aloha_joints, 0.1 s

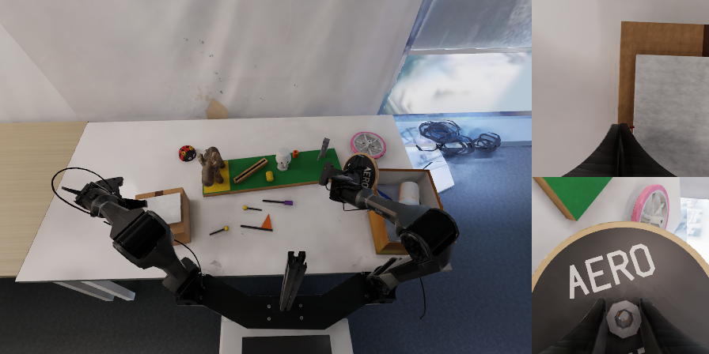R joints 36 87 -48 -61 55 12, 333 -255 165, 62 -46 -63, 58 -27 77, 23. L joints 52 85 -57 -14 56 49, 210 511 139, 26 5 -97, 19 -98 0, 0. Camera -196 46 966, 55 1 -84, 0 -100 -1
[0.909, 1.489, -1.000, -0.249, 0.985, 0.859, 0.00, 0.634, 1.516, -0.833, -1.063, 0.967, 0.203, 0.24]

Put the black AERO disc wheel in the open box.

[0.909, 1.489, -1.000, -0.249, 0.985, 0.859, 0.00, 0.508, 1.441, -0.838, -0.955, 0.948, 0.361, 0.00]
